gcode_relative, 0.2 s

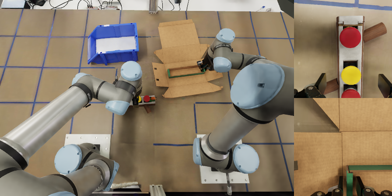R 529 -320 26, -3 0 -100, -14 99 1, 23. L 306 104 120, 0 0 -100, 100 9 0, 82. Camera 28 52 959, 31 -1 -95, 0 -100 1

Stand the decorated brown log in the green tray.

T1 G91 G1 X0.5 Y-0.4 Z7.7 A0.0 B0.0 C0.0 S22.3
T2 G91 G1 X-0.2 Y0.1 Z-4.8 A0.0 B0.0 C0.0 S82.3
